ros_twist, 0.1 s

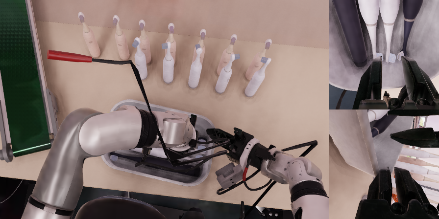R 289 -104 76, 36 86 -37, 13 34 93, 6. L 258 -57 70, 5 -19 -98, 100 -7 7, 21. Camera 71 -41 972, 27 5 -96, 18 -98 0

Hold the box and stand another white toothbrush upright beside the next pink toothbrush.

right_twist: {linear: {x: 0.000, y: 0.000, z: 0.000}, angular: {x: 0.00, y: 0.00, z: 0.00}}
right_gripper: {position: 0.008}
left_twist: {linear: {x: 0.003, y: 0.009, z: -0.094}, angular: {x: -0.03, y: -0.02, z: 0.05}}
left_gripper: {position: 0.014}
